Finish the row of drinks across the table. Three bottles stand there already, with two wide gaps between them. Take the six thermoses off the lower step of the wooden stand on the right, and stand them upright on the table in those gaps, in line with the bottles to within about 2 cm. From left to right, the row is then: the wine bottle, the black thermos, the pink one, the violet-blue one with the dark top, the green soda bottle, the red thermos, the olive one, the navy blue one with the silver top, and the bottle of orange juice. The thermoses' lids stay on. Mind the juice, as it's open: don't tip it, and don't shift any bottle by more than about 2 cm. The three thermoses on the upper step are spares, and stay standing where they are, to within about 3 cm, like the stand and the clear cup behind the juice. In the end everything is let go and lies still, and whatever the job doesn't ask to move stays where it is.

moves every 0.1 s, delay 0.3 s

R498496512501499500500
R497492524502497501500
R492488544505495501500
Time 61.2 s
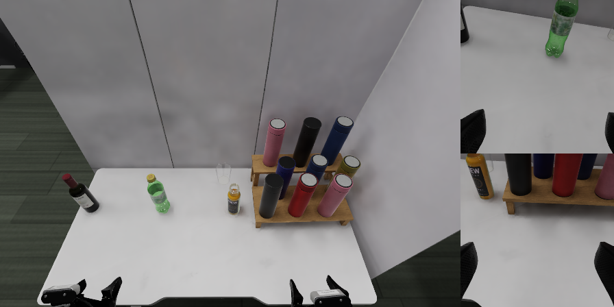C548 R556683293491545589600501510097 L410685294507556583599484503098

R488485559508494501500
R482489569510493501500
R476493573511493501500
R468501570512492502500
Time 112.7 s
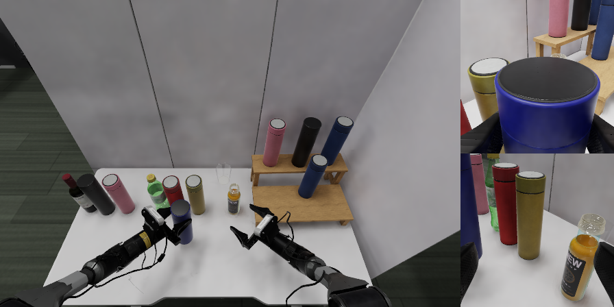C548 R516687348432515572572496569096 L455687348561526575578500437063

R583510526491532498500 L422503518506469498490
R583507528492532499500 L426504518506471498490
R583506528493532499500 L429505516505472499490
R580507526493531499500 L443503513505478499490
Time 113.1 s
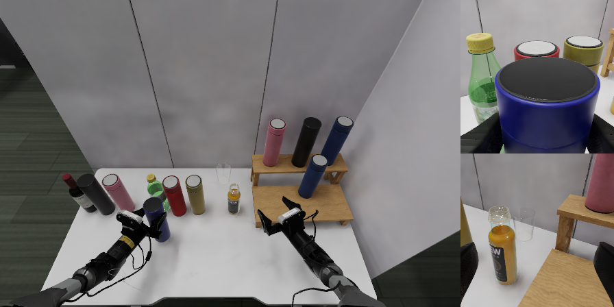C548 R540685356457516589590498544096 L432692353535526590593500464063

R578510525492530499500 L455500510505482500490
R563514519491524499500 L474496506504490500490
R549517514491518500500 L487492504504495500490
R528521506491510500500 L494490503505498500490
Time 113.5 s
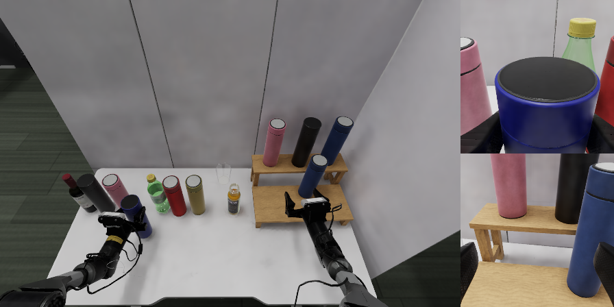C548 R566679365491515598600499509096 L411696359508525597600499492063

R513523502491505500500 L497490503505499501490
R504524499491501499500 L497490503505500501490
R502524499491500499500 L498490503504500500490
R501524499492500499500 L499491502504500500490
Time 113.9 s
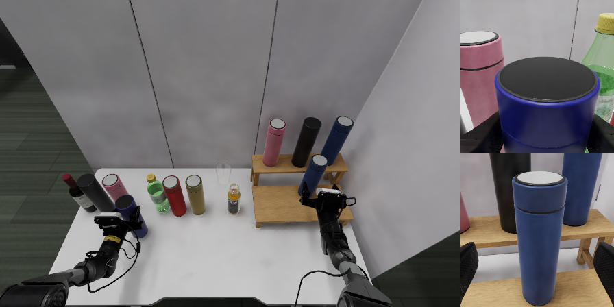C548 R581677370510516598599500489096 L407697359502525597600499499063

R501524498492500499500 L500493502
R501519498493500500500 L501494502
R500514498495500500500 L501497501
R500509498
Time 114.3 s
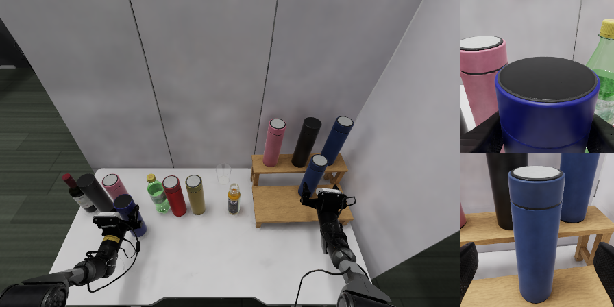C548 R582680370511519598599500489096 L406696360501522598600499500063

R499505498
R499503499
hold
hold
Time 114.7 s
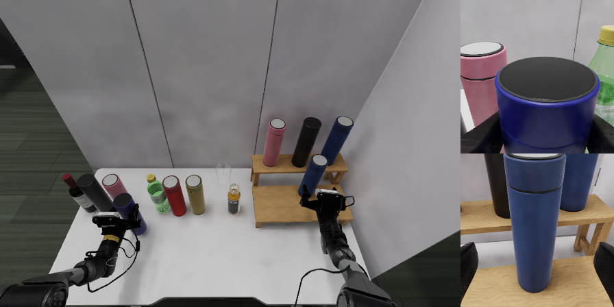C548 R582682369511523597599500489096 L406695360501521598600499499063

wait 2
R501498510 L501500512
R501497519 L502500523502500500490
R503493534 L502502536
R504490544 L501505543
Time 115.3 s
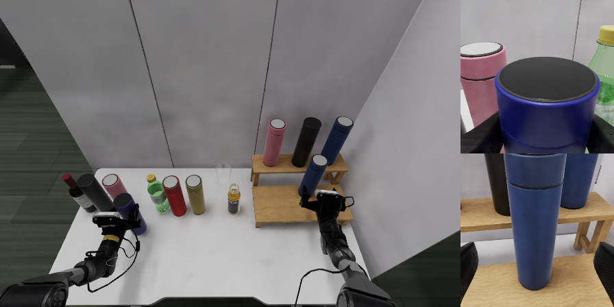C548 R582683369511524597599500489096 L406695360501521598600499499063

R503490548502500500487 L500506542
R502493547502500500487 L499507539
R501494538501500500493 L500507529
R499495529 L500508521
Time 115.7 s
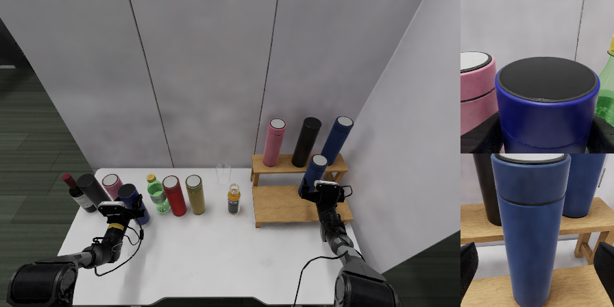C548 R585683382511524596599499489090 L407695374502518598600499499063

R498494517501500500468 L500510510
R497494510502500500468 L500512504
R498494506502500500482 L500512501
R499494505502500501488 L500511500
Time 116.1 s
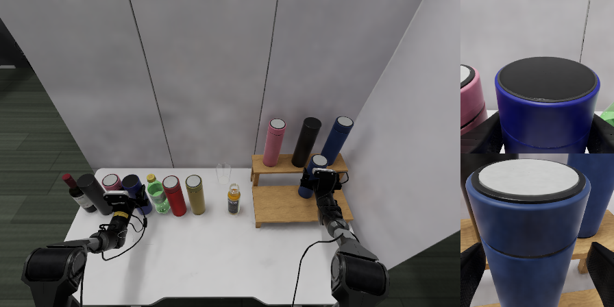C548 R586684392512525596599498488070 L407697383502518598600499499063

R499494505502500501488 L500506500500499500514
R499494505501500501488 L500506500499499500511
R499482504 L500506499498499500506
R499470503 L500512497495499500500
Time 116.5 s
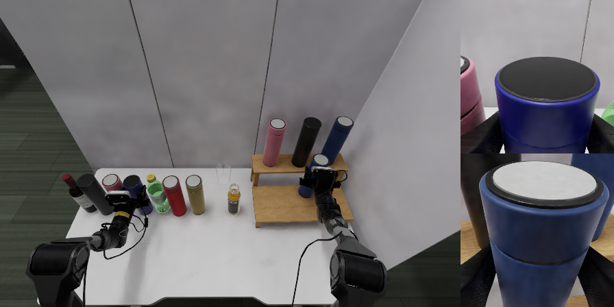C548 R586684393512524596599498489064 L407698383502517599600499499067

R493466499 L499514488494499500500
R488463495504499500490 L498514481494499500500
R472464486507499500490 L498514471494499500500
R460466479508498500490 L498515465494499499500
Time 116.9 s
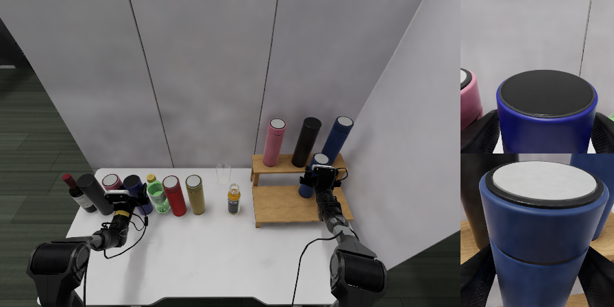C548 R586684393512530595599498488064 L407696384501513599600499499074

R448470470508498500490 L497513463493500499500
R443471465509498501490 L497511464493500500500
R439471461510499500490 L491503463492500500506
R439470460510500500490 L486498461490500500506
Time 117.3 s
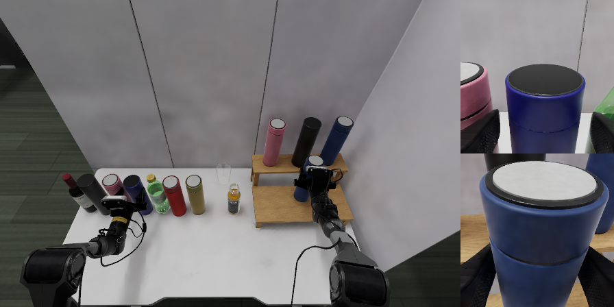C548 R574682386509532594600498491064 L407695375501513599600499499074

R439470461509501500490 L481493455488500500511
R439472463508502501490 L479493451485500500508
R436475467508502501490 L481497454485500499508
R435478469507502501490 L483502459485499499505
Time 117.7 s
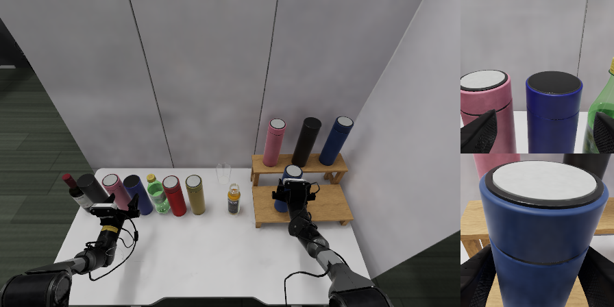C548 R550680373504530595600499496064 L402686364501513599600500499083

R435480475506502501490 L485506465485498499506
R435482481505502501490 L484508468486498499500
R444484488505502502490 L484507473488497499505
R453488492505502502490 L484504476490497499500
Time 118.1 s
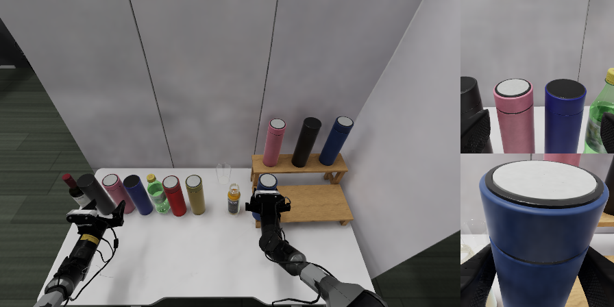C548 R526678363502527596600498498064 L397678352503519598600501496092

R457505494505501502490 L488506484493496499500
R456521495505501502490 L491508491494496499500
R453532495505500504490 L493510496496496499500
R450533496506500504490 L492510498496496499500
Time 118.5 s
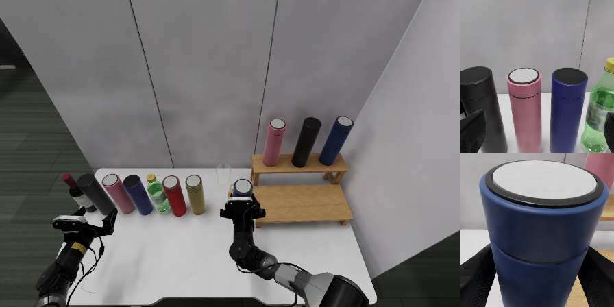C548 R508680359502527596600496499064 L393676345503526596600501496097

R455517497507500504490 L492509498497496499500
R461502498507500504490 L492509498497496499500
R476488499507500504490 L493509498497496499500
R489481501507501504490 L494509498497497499500
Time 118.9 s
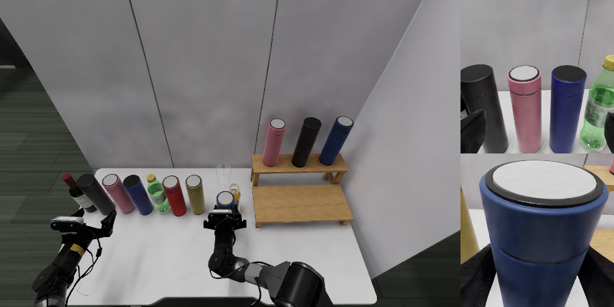C548 R493699358502528596600495499064 L394676344504527596600501496097

R497480501506502504490 L496507498498498499500
R498480502506502504490 L498506499
R498480502505502504490 L499505499
R498480502505501504490 L499503500
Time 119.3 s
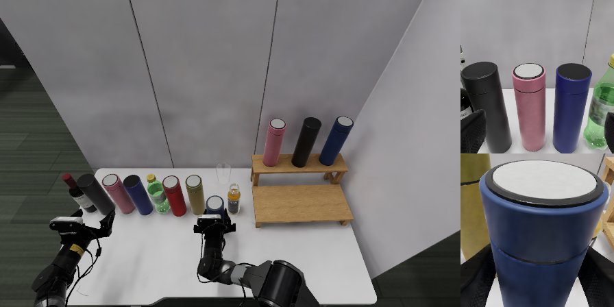C548 R488700357501527596600495501064 L392677344501528596600501498097

R498483501505501503490
R498488500503501502490
R498491500
R499495500
